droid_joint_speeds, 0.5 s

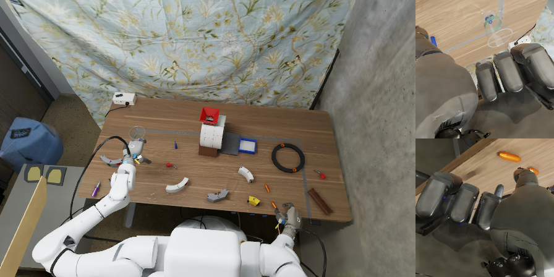R joints -121 -42 8 -147 6 -44 -44, 306 -356 63, 51 27 -82, -45 89 2, 28, tips -35 -154 233, -33 -191 234, -9 -152 134, 12 -153 130, 32 -157 124. L joints 94 76 -17 -138 21 45 -8, 505 351 193, 25 4 -97, 89 38 24, 95, tips -66 118 226, -70 232 225, -23 155 128, -2 156 126, 18 164 119. Camera -106 5 1329, 54 2 -84, 6 -100 1

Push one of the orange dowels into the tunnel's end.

[0.01, 0.04, 0.00, 0.00, -0.05, 0.00, 0.04, 0.72, 0.000, 0.000, 0.000, 0.000, 0.000, 0.000, 0.000, 0.000, 0.000, 0.000, 0.000, 0.000, 0.000, 0.000, 0.000, 0.01, -0.04, 0.02, -0.03, 0.27, 0.02, -0.18, 0.00, 0.000, 0.000, 0.000, 0.000, 0.000, 0.000, 0.000, 0.000, 0.000, 0.000, 0.000, 0.000, 0.000, 0.000, 0.000]
